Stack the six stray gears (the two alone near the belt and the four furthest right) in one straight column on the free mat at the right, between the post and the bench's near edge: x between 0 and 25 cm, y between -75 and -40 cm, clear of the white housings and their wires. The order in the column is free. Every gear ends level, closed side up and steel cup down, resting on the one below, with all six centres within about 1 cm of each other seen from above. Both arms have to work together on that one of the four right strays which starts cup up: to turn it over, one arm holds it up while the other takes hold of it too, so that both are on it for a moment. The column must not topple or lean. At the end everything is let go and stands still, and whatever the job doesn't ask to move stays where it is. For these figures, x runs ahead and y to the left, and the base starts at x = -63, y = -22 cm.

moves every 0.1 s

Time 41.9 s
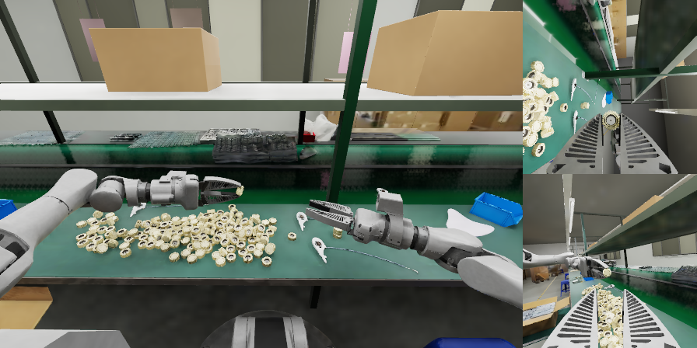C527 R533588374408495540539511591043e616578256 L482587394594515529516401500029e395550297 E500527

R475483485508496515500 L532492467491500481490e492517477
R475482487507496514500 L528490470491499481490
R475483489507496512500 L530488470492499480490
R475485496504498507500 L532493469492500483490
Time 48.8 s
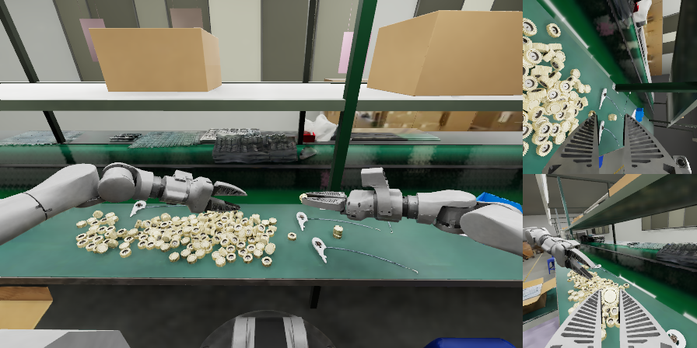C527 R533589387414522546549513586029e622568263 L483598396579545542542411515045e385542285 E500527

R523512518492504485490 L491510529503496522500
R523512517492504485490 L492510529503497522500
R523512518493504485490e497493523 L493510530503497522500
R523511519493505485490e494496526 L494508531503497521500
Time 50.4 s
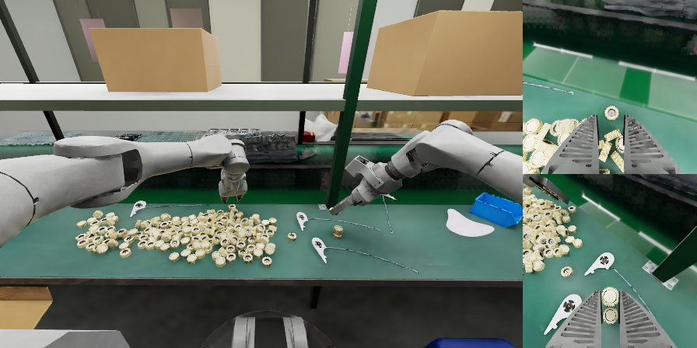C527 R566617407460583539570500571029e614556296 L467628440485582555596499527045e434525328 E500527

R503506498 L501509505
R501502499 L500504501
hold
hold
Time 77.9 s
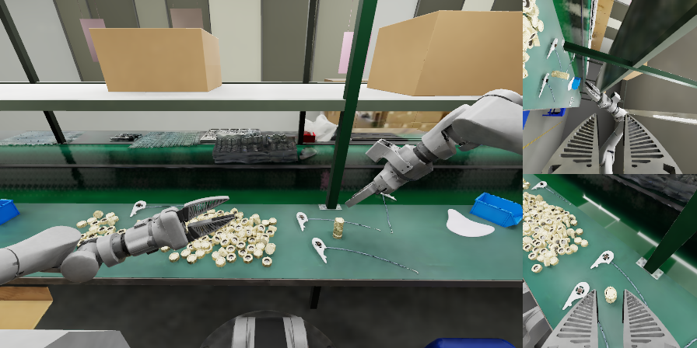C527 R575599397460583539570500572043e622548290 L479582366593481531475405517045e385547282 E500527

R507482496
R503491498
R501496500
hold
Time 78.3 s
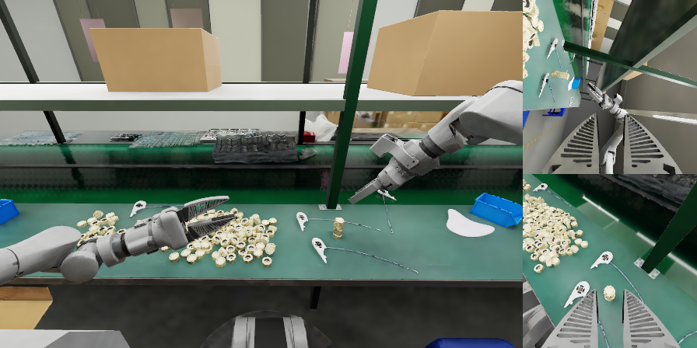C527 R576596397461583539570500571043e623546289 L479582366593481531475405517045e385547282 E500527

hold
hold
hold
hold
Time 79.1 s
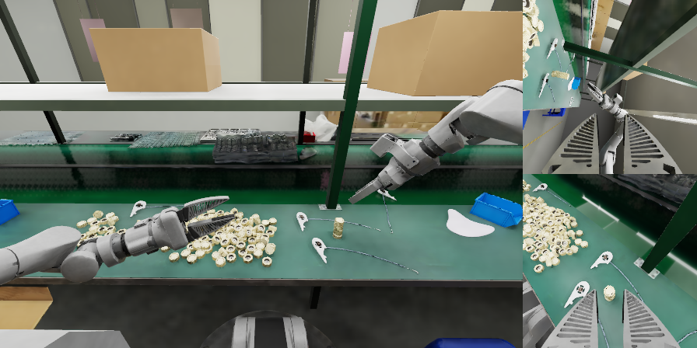C527 R576596397461583539570500571043e623546289 L479582366593481531475405517045e385547282 E500527

hold
hold
hold
hold
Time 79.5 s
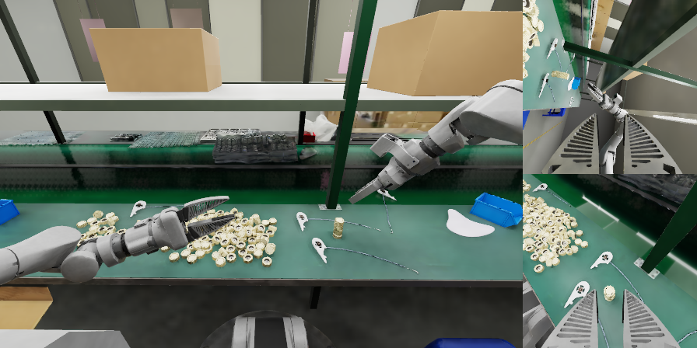C527 R576596397461583539570500571043e623546289 L479582366593481531475405517045e385547282 E500527

done
